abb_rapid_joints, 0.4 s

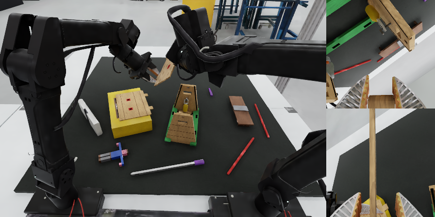R joints 52 78 66 -13 39 51, 334 -40 329, 93 15 -33, -6 -84 -54, 27. L joints -19 106 92 -48 39 -84, 383 41 212, 12 -70 -70, 79 -36 50, 19. Camera -208 -4 563, 76 3 -65, 4 -100 0
T_ROB_R: MoveAbsJ [52.4,77.8,66.4,-13.5,39.3,51.2], vmax, fine, tool0;
T_ROB_R: g_MoveTo 26.9;
T_ROB_L: MoveAbsJ [-19.4,106.3,92.1,-48.2,38.5,-84.4], vmax, fine, tool0;
T_ROB_L: g_MoveTo 19.4;

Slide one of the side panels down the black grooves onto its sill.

T_ROB_R: MoveAbsJ [52.0,77.8,66.6,-12.8,37.2,50.7], vmax, fine, tool0;
T_ROB_R: g_MoveTo 27.6;
T_ROB_L: g_MoveTo 0.0;
